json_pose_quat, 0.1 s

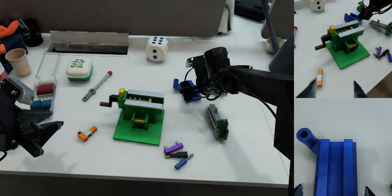R 539 -164 56, 59 23 -77, 37 -93 1, 69. L 252 191 223, 71 -55 -43, -58 -81 8, 43. Camera -32 -36 616, 68 5 -73, 7 -100 0
{"right": {"position": [0.539, -0.164, 0.056], "rotation": [0.062, -0.923, -0.180, -0.334], "gripper": 0.069}, "left": {"position": [0.252, 0.191, 0.223], "rotation": [0.193, 0.811, -0.240, 0.498], "gripper": 0.043}}

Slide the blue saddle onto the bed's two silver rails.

{"right": {"position": [0.546, -0.162, 0.047], "rotation": [0.061, -0.923, -0.180, -0.335]}, "left": {"rotation": [0.193, 0.811, -0.240, 0.497], "gripper": 0.042}}
